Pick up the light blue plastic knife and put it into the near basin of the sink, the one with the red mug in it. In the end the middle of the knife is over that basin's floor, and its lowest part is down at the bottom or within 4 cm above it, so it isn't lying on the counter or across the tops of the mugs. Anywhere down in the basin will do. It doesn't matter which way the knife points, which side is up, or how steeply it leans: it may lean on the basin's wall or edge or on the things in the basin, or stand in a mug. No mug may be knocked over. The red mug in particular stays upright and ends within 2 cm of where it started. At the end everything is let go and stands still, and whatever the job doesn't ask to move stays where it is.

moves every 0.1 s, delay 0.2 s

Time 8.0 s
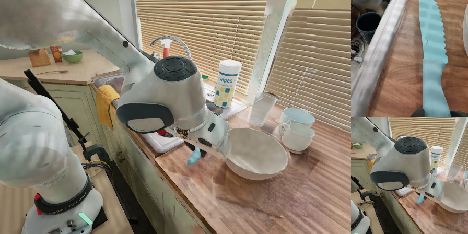C535 R522601343524592532580500439032e413481299

R502504498
R503501500
R501498501
hold
hold
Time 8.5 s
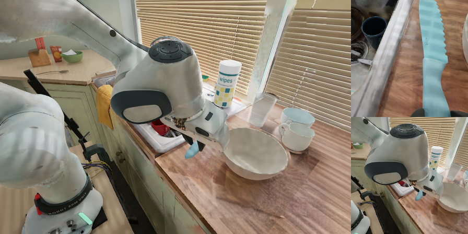C535 R520594344524592531579500439032e406482299

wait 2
R499490510495496504490
R498481520489492507490
R501475526486490509490
R504480523486491508490
R504484523486491508490
R505483525485491507490
R506483526485491507490
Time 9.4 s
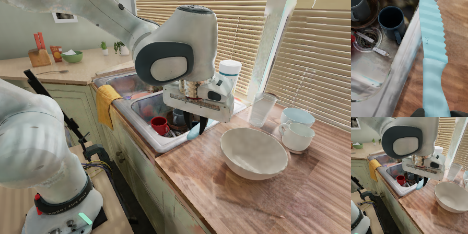C535 R520585355509598516588500452032e411480305

R508486525486490506490
R508489526485490505490
R508490526485491505490
R509492526485491504490
R510494525485491504490
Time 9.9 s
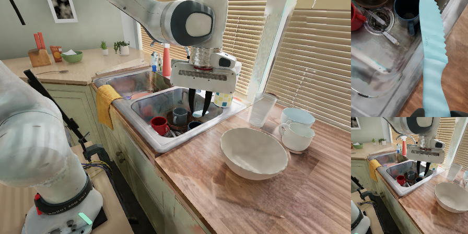C535 R522578367498600493595500468032e424478315

R510498524484491503490
R509500524484491502490
R507500514491494501490
R505502510492495501490
R505502508491494501490
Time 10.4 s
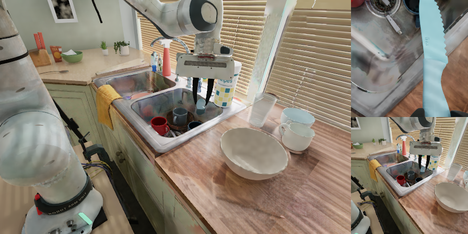C535 R526576381495593464599500486032e441481332

R505505515490494501490
R504505511495497500490
R505502503496498500490
R503502502495498500490
R502506507494497500490
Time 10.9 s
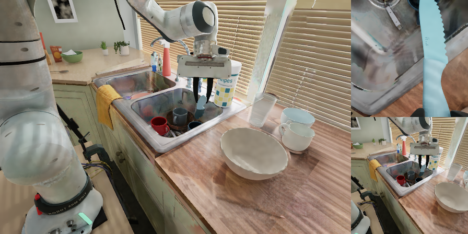C535 R528578387496588453600501493031e448484339

R503507507495498500490
R503504504495498500490
R503503505495498500490
R503504506496498500490
R502503503
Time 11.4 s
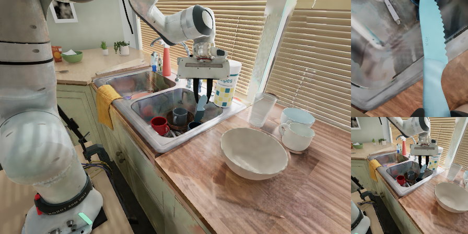C535 R529579388498584446600500497031e451486343

hold
hold
hold
hold
hold
